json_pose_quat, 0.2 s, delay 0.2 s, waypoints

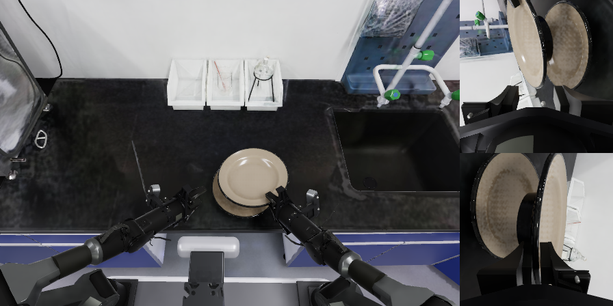R 259 -152 155, 76 45 -46, 39 24 89, 8. L 244 63 193, 65 -65 -39, -23 32 -92, 43. Camera -93 -26 927, 56 0 -83, 2 -100 1
{"right": {"position": [0.259, -0.152, 0.155], "rotation": [0.258, 0.422, 0.743, 0.451], "gripper": 0.008}, "left": {"position": [0.244, 0.063, 0.193], "rotation": [0.227, -0.297, 0.779, -0.503], "gripper": 0.043}}

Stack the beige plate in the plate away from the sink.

{"right": {"position": [0.268, -0.128, 0.186], "rotation": [0.267, 0.394, 0.724, 0.499], "gripper": 0.000}, "left": {"position": [0.244, 0.045, 0.207], "rotation": [0.209, -0.300, 0.765, -0.530]}}
